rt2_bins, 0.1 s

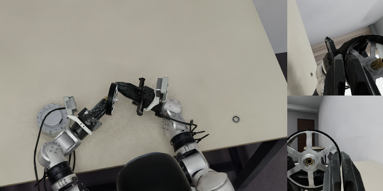R 373 -39 200, 42 73 53, 86 -51 1, 4. L 362 -11 162, 39 -89 23, -32 11 94, 6. Camera -120 73 1061, 45 -17 -88, -35 -94 0

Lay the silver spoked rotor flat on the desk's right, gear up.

0 128 128 128 128 128 128 203 128 128 128 128 128 128 255
